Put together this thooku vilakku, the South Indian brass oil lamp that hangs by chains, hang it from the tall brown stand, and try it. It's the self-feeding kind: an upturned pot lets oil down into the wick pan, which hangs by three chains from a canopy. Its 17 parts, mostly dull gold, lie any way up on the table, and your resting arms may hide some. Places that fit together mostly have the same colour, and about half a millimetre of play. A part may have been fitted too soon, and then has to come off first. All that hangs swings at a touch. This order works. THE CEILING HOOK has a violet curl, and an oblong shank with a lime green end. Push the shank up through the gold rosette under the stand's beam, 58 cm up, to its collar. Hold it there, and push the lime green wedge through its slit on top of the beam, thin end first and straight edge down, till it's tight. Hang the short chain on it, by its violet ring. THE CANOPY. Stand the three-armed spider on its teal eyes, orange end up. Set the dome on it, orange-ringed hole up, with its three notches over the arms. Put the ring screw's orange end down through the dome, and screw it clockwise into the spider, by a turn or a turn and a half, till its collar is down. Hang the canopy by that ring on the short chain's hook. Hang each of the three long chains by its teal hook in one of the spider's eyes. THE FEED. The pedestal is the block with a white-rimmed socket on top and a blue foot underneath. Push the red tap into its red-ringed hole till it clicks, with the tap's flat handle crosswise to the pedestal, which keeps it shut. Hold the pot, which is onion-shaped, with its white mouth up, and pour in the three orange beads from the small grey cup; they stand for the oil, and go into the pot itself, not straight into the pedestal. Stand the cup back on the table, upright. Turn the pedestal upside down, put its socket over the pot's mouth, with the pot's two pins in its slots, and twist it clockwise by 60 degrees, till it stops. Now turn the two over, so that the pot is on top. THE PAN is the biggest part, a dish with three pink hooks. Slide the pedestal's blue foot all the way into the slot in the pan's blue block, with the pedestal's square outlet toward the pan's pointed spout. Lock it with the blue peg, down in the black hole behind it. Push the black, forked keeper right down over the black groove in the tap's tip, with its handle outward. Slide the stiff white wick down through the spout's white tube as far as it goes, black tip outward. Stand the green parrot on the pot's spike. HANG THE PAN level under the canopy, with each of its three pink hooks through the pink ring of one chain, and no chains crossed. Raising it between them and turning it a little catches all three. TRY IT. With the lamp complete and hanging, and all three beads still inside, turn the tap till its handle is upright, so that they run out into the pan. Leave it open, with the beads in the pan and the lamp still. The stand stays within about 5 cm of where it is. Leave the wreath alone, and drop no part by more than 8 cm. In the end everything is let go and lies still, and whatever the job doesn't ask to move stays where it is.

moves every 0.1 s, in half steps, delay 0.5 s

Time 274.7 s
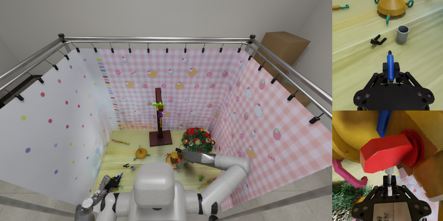C547 R534785392469575558410457507007e614694320 L418786332545541580587499451012e424730214

R498496502
R500498502
hold
hold
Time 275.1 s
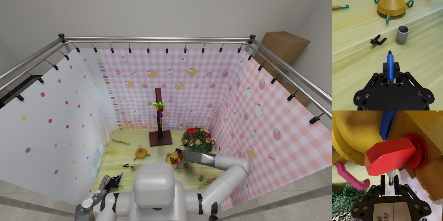C547 R534786391469576557410458507015e614694320 L418786332545541580587499451012e424730214

R500482496504508506500 L525490513506510504490
R500464490505514512500 L549478528512518511490
R503460484505516516500 L561472535513520513490
R500468494507518516500 L561470535516520511490
R496476500507520518500 L560470537516522511490
R492484498505518518500 L558472537516522511490
R494486498505518518523 L561472535515522513490
R494486500505520518523 L561472535515522513490
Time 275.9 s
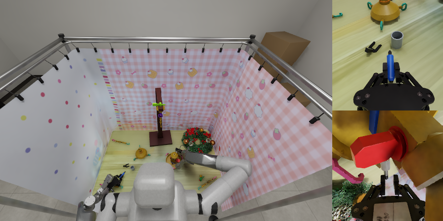C547 R533781391468572562413452511015e616695317 L424784335549540578583506445012e423732215

R496488500505518516516 L559470533516520511490
R496486500507518518500 L561472533515520513490
R496486500507520520500 L565474531517524515490
R496492498503516516500 L555476526514520511490
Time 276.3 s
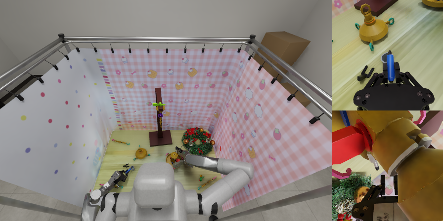C547 R532775391469564570422441519018e617696315 L436779342557537574573518434012e419735219

R498492500505518518500 L555478524515520513490
R500486502509522522500 L563480525517524517490
R496494496503514516500 L551482518513520513490
R498494496503516516500 L551484516515520513490
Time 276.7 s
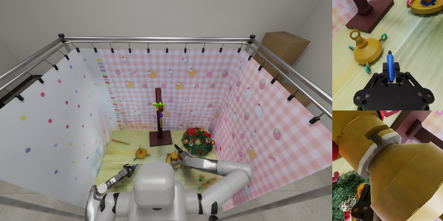C547 R532771392471556578434430526037e618699314 L447774348564535568561532427012e414739224

R506486502509522522500 L561486519517524517490
R500496498505514516500 L545484514513518513490
R504500498503516516500 L546488510513518515490
R510492502507522522500 L560494509517524519490
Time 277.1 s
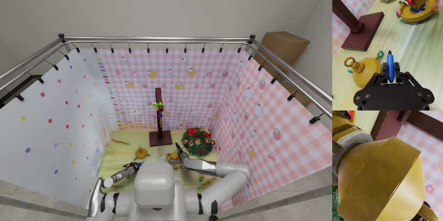C547 R533768393476548584448420530037e617704315 L459771352570535562545545423012e409743232

R514492503509526526500 L572490509521528521490
R516496501509526526500 L570492507521528523490
R520498501509526526500 L568494505519528523490
R524500501507528526500e476642409 L564496505519528523490
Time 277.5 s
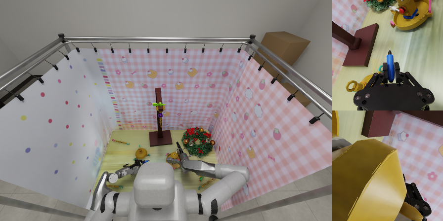C547 R535765394482540590463413532037e617709314 L468769355574537556530556423012e404746241

R532508499505532528500e460642402 L562498505521528525490
R540514498505534532500e450622410 L560502505521526525490
R544516498505532530500 L556504502519526525490
R540508500507528528500 L556506502519526525490
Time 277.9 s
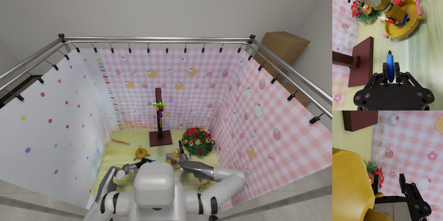C547 R538761396492530595485405528037e615721310 L481768356577543547506569428012e401750252

R542506502507528528500 L554506502521524525490
R546508502507528528500 L554508500521524525490
R550508502509530528500e429560439 L552510498519524525490
R554510504509530528500e419558440 L550512498519524525490
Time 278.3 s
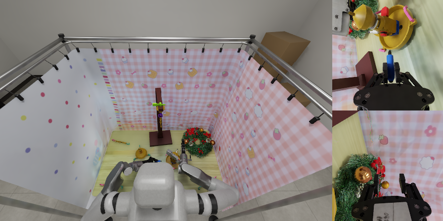C547 R545759397507522597508403522037e608744294 L493769357577551539479577439012e401754266

R558516503507530530500 L546514500519524527490e513496575
R562514503509530528500 L542514500519524527490e511488579
R560512501509528528500 L536512502521524529490
R558514499509528530500 L536512498521522529490
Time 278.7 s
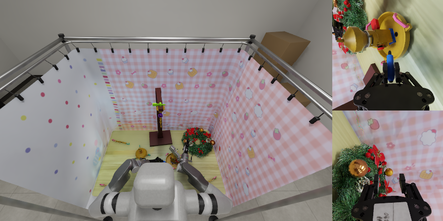C547 R554758399522518596530405511037e598756284 L503772357572561534455578455012e404757280

R549522476511522532500e416520444 L534508498521522527490
R540536454510516536500e421510420 L530508497519522529490e519474575
R537546436506514536500 L524506501517520527490e513466579
R531542433507512532500 L518504505519520527490
